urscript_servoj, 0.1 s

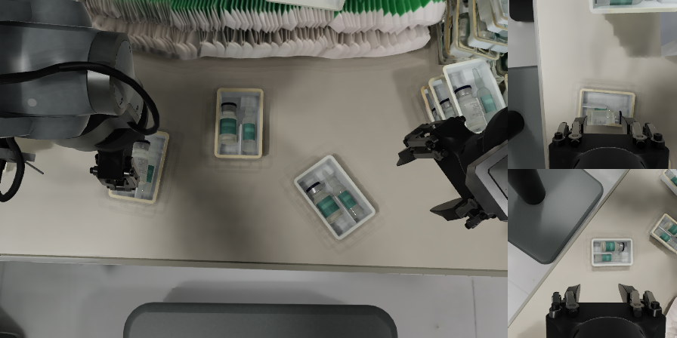R joints 40 37 -98 108 12 -13 -50, 412 -170 136, 5 17 -98, 80 59 14, 60. L joints 139 70 -61 -89 120 -28 -27, 455 145 68, 1 2 -100, 100 -7 1, 52. Camera 288 -3 714, 23 1 -97, 1 -100 -1
servoj([0.6934, 0.6471, -1.7188, 1.8887, 0.2081, -0.2347, -0.8786]) # right
rq_move(84) # right
servoj([2.4246, 1.2198, -1.0685, -1.5549, 2.0877, -0.4885, -0.4663]) # left
rq_move(108) # left

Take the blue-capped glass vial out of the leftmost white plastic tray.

servoj([2.4419, 1.1087, -1.0895, -1.5829, 2.0738, -0.3731, -0.4381]) # left
rq_move(138) # left
